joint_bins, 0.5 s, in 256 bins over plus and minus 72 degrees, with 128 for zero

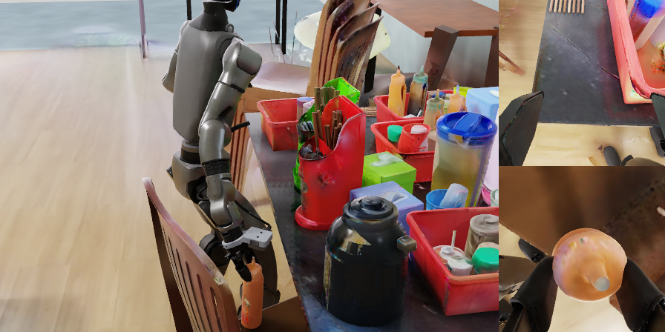R joints 21 -9 -46 54 18 -1 26, -86 -347 -111, 29 -37 -88, -79 -62 0, 37. L joints 4 29 44 -27 3 54 -69, 224 279 144, 73 -30 -61, -35 -94 5, 82. Camera -654 -1426 756, 42 80 -43, 89 -46 0

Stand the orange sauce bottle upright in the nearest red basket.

164 121 134 62 135 175 143 0 128 128 128 128 128 128 128 255
